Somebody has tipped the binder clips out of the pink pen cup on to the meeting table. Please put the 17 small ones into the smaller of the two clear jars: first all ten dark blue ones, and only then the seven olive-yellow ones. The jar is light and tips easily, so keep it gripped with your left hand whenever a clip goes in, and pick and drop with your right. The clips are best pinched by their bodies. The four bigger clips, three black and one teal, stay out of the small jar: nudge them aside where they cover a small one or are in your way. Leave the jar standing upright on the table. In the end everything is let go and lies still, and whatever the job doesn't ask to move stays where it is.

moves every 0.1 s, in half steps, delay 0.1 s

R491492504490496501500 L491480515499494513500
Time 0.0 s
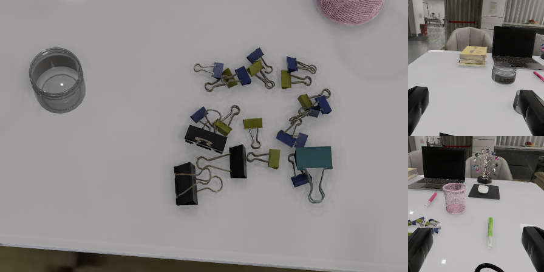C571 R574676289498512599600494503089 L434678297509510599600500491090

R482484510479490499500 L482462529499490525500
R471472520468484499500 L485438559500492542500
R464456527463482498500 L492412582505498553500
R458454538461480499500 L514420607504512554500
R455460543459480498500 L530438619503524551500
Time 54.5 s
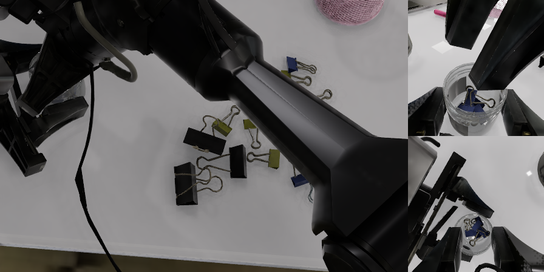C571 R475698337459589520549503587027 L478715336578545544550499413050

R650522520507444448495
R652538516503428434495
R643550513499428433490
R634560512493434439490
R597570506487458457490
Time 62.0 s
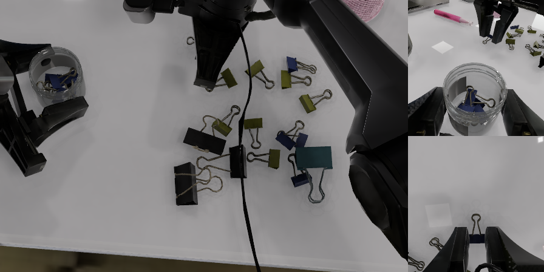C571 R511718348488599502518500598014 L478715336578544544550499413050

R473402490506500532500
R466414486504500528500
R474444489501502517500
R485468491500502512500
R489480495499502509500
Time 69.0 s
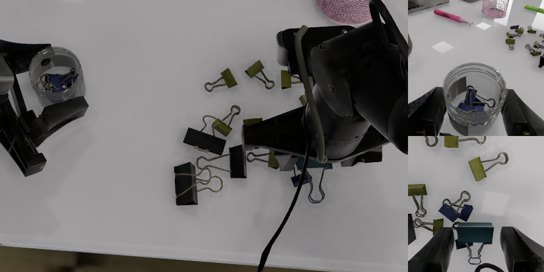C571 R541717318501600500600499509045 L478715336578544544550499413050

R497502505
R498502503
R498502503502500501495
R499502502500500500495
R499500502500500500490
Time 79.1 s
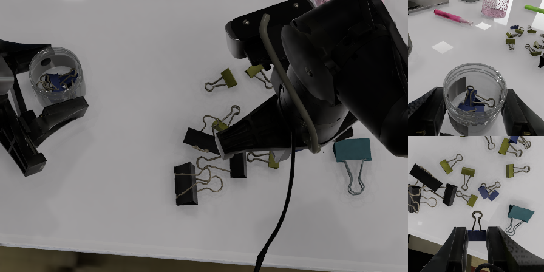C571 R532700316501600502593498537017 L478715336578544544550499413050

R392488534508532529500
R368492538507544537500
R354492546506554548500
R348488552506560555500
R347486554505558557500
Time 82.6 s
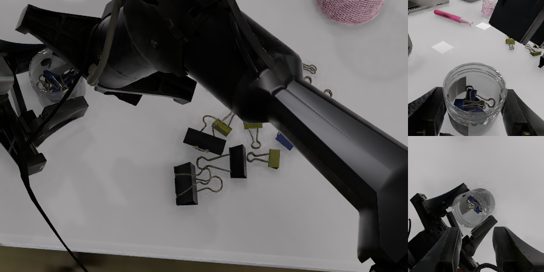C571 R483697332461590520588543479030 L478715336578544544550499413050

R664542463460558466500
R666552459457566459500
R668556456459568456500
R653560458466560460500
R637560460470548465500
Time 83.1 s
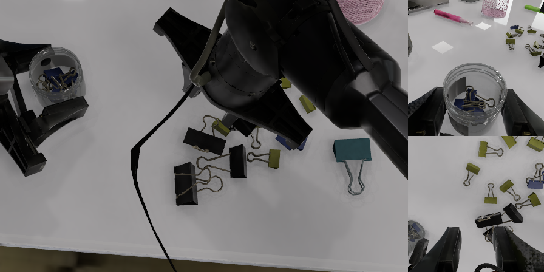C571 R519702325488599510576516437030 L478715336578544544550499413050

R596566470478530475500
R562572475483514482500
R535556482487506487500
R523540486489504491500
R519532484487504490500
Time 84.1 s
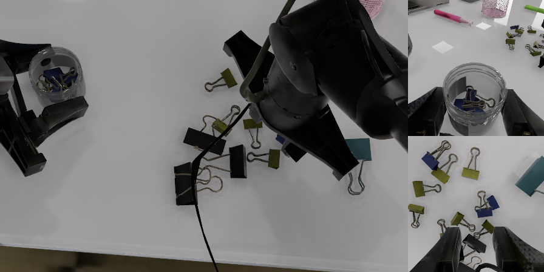C571 R533711322499600504565504424030 L478715336578544544550499413050

R508508491493502496500
R506504494
R502502497
hold
hold
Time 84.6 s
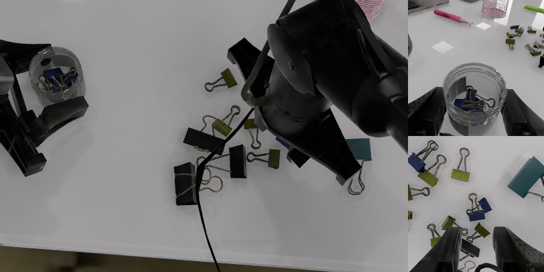C571 R535712320502600501565500424030 L478715336578544544550499413050

R504518500
R509536501500504500500
R505540503
R500534507
R497520508
R497510508
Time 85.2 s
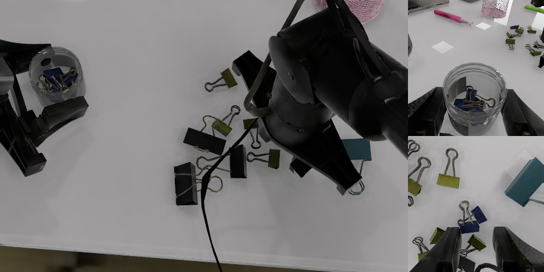C571 R536718319502600499563498423030 L478715336578544544550499413050

R498506503
R498504503
R498504503
R498504503
R498504503502500501495
R499504502502500501495
R500504500500500500490
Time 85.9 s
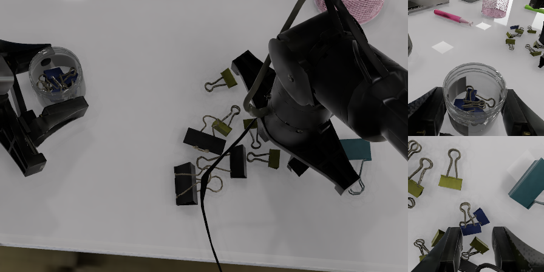C571 R536719320502600500563499423027 L478715336578544544550499413050

R501502498500500500490
R502502497498500499490
R503502495498500499491
R503502495498500499491
R503502495498500499495
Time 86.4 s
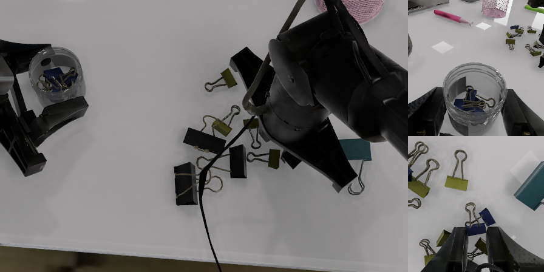C571 R535719321501600502563501423017 L478715336578544544550499413050

R503502495498500499495
R503476495498500499495
R503452495498500499505
R494424499
R481398512
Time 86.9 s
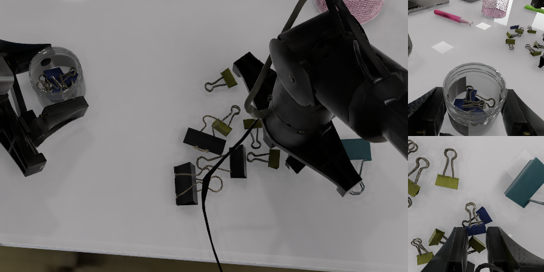C571 R537717319503600498563497423017 L478715336578544544550499413050

R466392521507500504500
R457402520509500505500
R466430514507498504500
R476454509507498504500
R484468507507498504500
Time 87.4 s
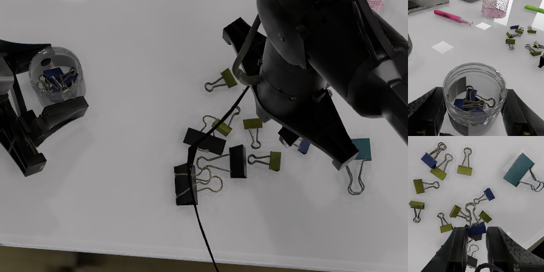C571 R533704321504600498563496422017 L478715336578544544550499413050

R486472508506500506500
R486472510506500506500
R486474510509498505500
R489478507507498504500
R492484505
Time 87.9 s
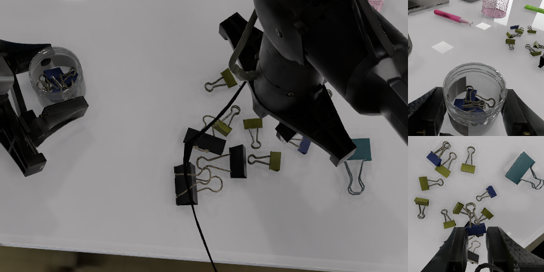C571 R532702321503600499563497422017 L478715336578544544550499413050

R495490504
R497496501
hold
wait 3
R458494507505484510500
R418488515510470518500
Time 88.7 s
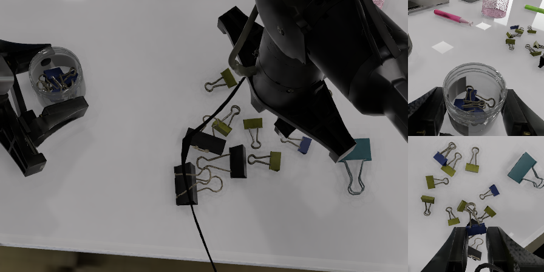C571 R531701322502600501563499423017 L478715336578544544550499413050

R372480524522442533500
R348482529531424541500
R336484533544414543500
R331482537551414543500
R339488537544434535500
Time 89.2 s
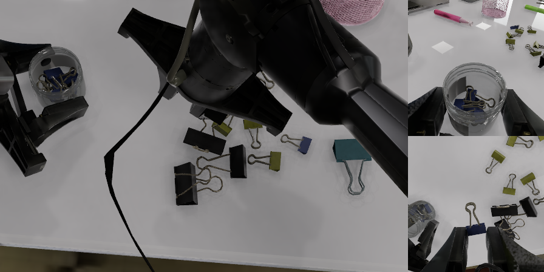C571 R505697326478597512588525459016 L478715336578544544550499413050

R348492537537454528500
R374502533522476521500
R394506531516488517500
R430498525510496514500
R459488521509500512500
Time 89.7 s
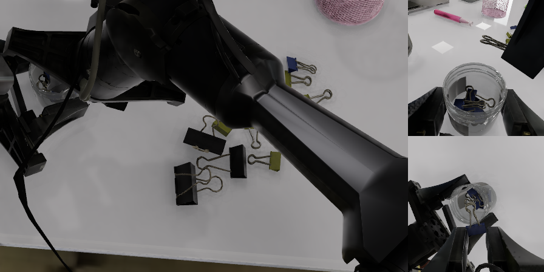C571 R480700330463591517591539490016 L478715336578544544550499413050

R477480519509502512500
R482476517509502512500
R482476517509502512514
R482478517509502512514
R486480515508502510509
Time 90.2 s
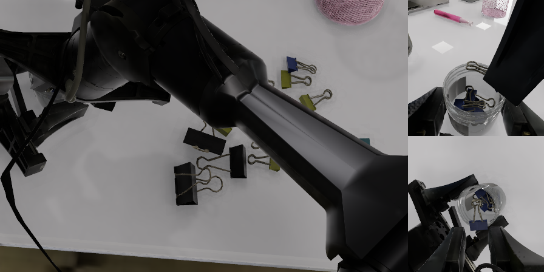C571 R478701330462591517591540491021 L478715336578544544550499413050

R491484511506502506500
R496488507
R498490503
R499494502
R500496500
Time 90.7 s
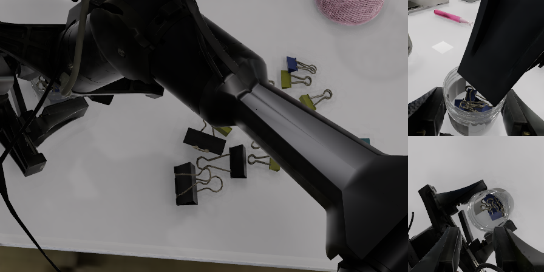C571 R476699332459589520590544492030 L478715336578544544550499413050

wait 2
R536492494504488493500
R570486489508478486500
R614494483510460476500
R637506479512450470500
R646526473512430458500
R644538469512416451500
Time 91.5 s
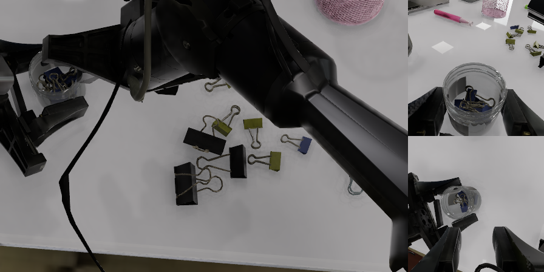C571 R492695330463591520593534514030 L478715336578544544550499413050

R638546468508404446500
R638550468504398444500
R640554467499396445500
R647554464493396446500
R644558462487408452500
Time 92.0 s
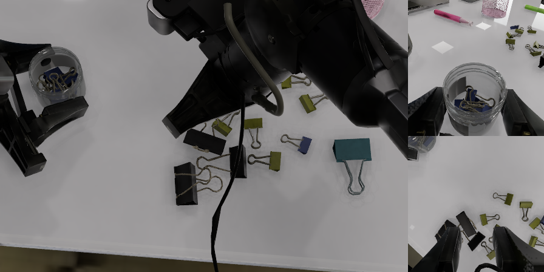C571 R516699326482598512569504572030 L478715336578544544550499413050

R639562461483420459500
R601570466483450471500
R566578470484474481500
R535562477487490487500
R523546479486496489500
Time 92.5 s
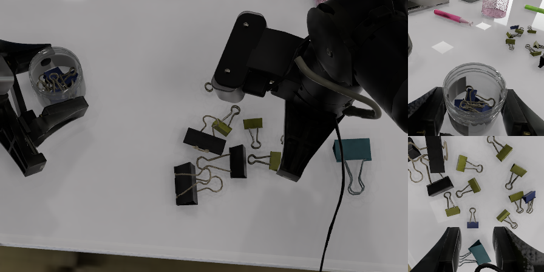C571 R533707322495600507534495594030 L478715336578544544550499413050

R521538478483498489500
R522538476483498489500
R522538476483498489500
R520538475483498489500
R519530477485498491500
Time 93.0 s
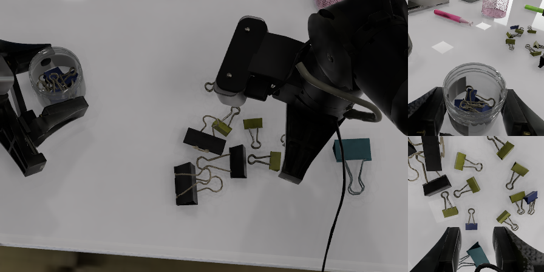C571 R534709322495600506534495594030 L478715336578544544550499413050

R513518482490500494500
R509508489493500496500
R504504493
R502502497
hold
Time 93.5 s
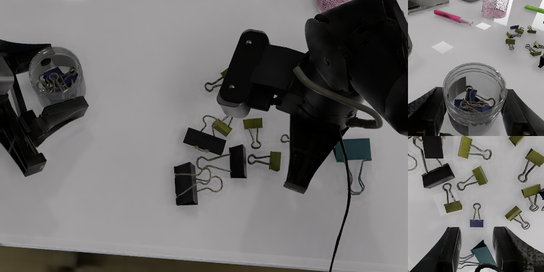C571 R536712320499600502533499594030 L478715336578544544550499413050

hold
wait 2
R502518501
R501536503
R501542503
R499538506
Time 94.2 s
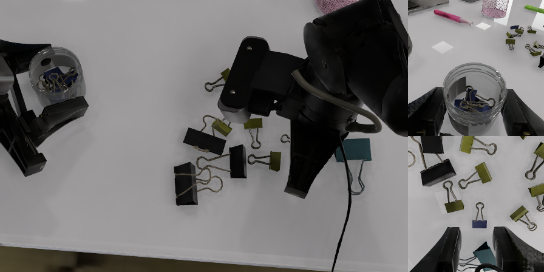C571 R536716319500600499533501594030 L478715336578544544550499413050

R499522506
R499512506
R500504504
R498502503
hold
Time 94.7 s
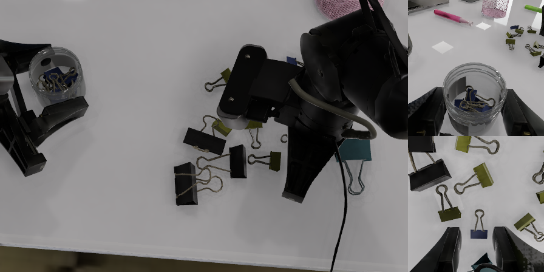C571 R536719319500600500533501594030 L478715336578544544550499413050

hold
R498500503503498499495
R499500502503498499495
R499500502502498501490
R499500502500498500490
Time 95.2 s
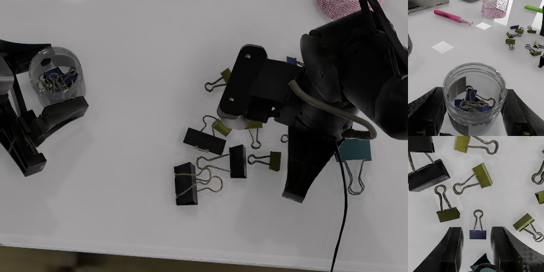C571 R536719320500600500533500594026 L478715336578544544550499413050

R499500502500500500490
R500500500500500500491
R500500500500500500492
R500500500500500500493
R500500500500500500495
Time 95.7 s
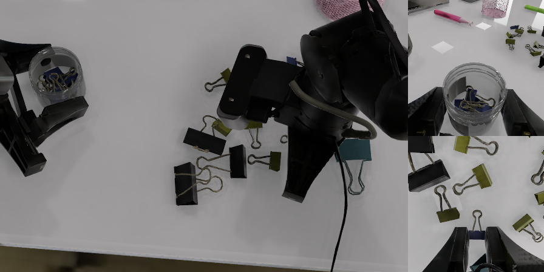C571 R536719320499600501533500595015 L478715336578544544550499413050

R500500500500500500505
R500474500
R500450500
R491422504
R483398504
